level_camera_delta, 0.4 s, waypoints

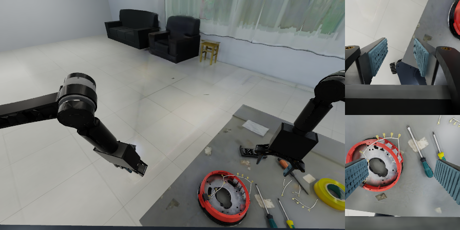R 385 529 317, 0 100 0, 85 0 -53, 84. L -131 509 293, 13 96 24, 95 -5 -32, 39. Base. Camera 793, 0 64 77, 100 -1 0

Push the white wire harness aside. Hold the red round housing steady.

R475564549500528500500 L654538515516518493502 B500500500
